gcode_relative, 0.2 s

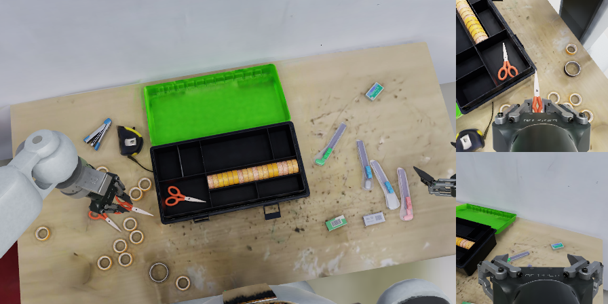R 301 -468 255, 76 30 -57, 36 -93 -2, 102. L 337 218 147, -20 -31 -93, -85 53 1, 17. Camera 95 28 1340, 26 -5 -96, -19 -98 0

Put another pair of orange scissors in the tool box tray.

T2 G91 G1 X1.2 Y-19.9 Z4.8 A-0.3 B0.3 C2.2 S0.0
